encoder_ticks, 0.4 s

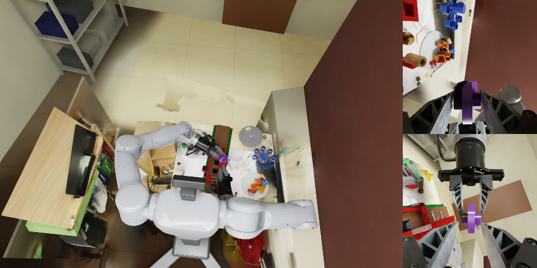R joints -60 -22 -23 -137 4 44 -81, 276 -130 216, 98 17 -8, 13 -35 93, 29. L joints 19 -63 11 -74 -156 57 -7, 341 -127 210, -36 -89 -26, 13 -33 94, 34. Camera -155 -47 1355, 48 3 -88, 10 -99 2
1362,1796,1791,493,2099,2551,1130,29,2268,1328,2170,1202,272,2698,1973,34

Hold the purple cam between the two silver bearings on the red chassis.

1353,1798,1800,493,2093,2552,1135,28,2271,1326,2170,1204,274,2699,1972,0
